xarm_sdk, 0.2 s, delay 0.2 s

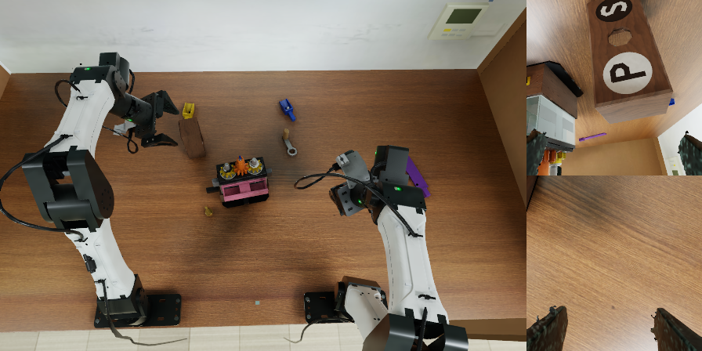R 257 -247 144, 45 21 -86, 43 -90 0, 56. L 434 179 160, 13 -57 -81, 99 1 15, 87. Camera -46 -36 878, 43 -2 -90, -2 -100 2
right.set_servo_cartesian([256.6, -247.0, 143.8, 179.7, -30.1, 25.9])
right.set_gripper_position(506)
left.set_servo_cartesian([434.1, 178.7, 160.2, 169.5, 34.4, 84.8])
left.set_gripper_position(787)

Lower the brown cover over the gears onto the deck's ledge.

right.set_servo_cartesian([256.6, -246.9, 143.9, 179.7, -30.1, 25.9])
right.set_gripper_position(513)
left.set_servo_cartesian([445.8, 190.1, 124.7, 177.6, 48.1, 97.2])
left.set_gripper_position(826)
